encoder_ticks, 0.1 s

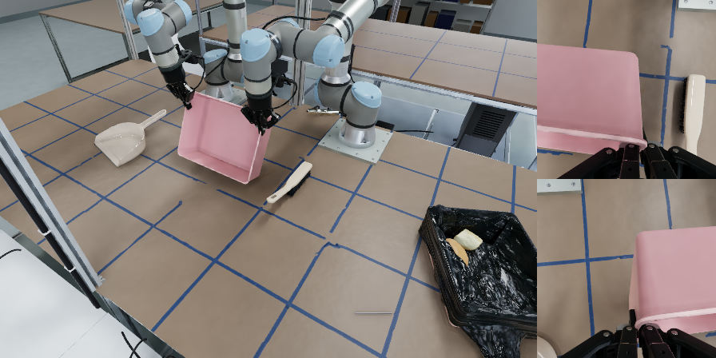R joints 98 -87 103 -95 -84 -168, 423 -156 212, -21 8 -97, 10 99 6, 4. L joints -97 -93 -103 -85 85 -193, 422 164 210, -21 -8 -97, -11 99 -6, 5. Camera 1158 643 763, -64 -40 -65, -53 85 0
3158,1058,3217,964,1087,136,4,947,994,873,1083,3014,-146,5

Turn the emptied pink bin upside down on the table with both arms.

3147,1178,3086,1176,1104,120,0,958,873,1003,872,2996,-129,0
